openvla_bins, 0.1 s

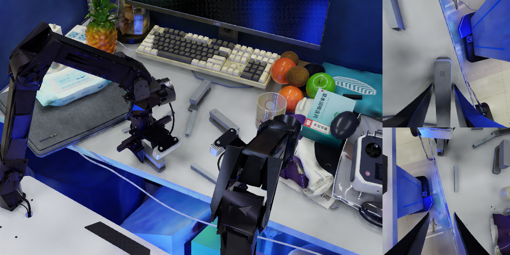R 92 122 1217, -43 35 83, 66 -51 56, 39. L -110 73 1397, 10 81 58, -73 46 -51, 40. Camera 1024, 0 -73 -69

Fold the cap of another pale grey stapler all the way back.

128 128 128 128 128 128 116 128 127 127 128 128 128 116
